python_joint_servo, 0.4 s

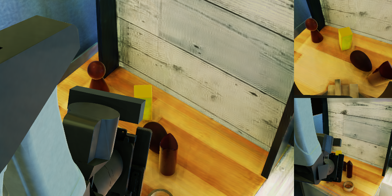R joints 19 104 15 52 -3 -2, 297 113 20, 74 32 -59, 39 -92 0, 54. Camera 28 -160 627, 51 41 -76, 62 -78 0
arm.servo_j([0.339, 1.816, 0.260, 0.915, -0.054, -0.037])
arm.gripper.move(0.054)

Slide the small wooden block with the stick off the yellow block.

arm.servo_j([0.320, 1.873, 0.254, 1.016, -0.060, -0.038])
arm.gripper.move(0.048)
